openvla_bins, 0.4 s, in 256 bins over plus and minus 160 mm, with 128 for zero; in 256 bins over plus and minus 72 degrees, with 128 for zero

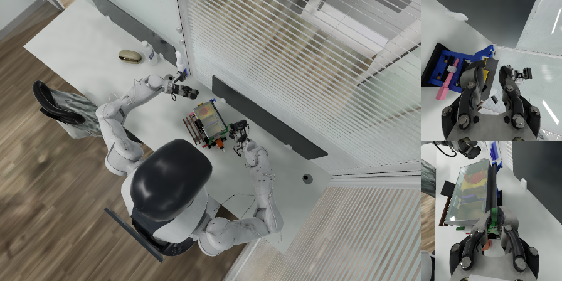R 114 -84 1138, -52 -67 52, 85 -38 36, 9. L -89 -287 1191, 95 15 29, 32 -20 -93, 24. Camera 1312, 1 -22 -98

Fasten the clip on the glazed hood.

131 130 124 128 128 128 52 128 128 128 128 128 128 50
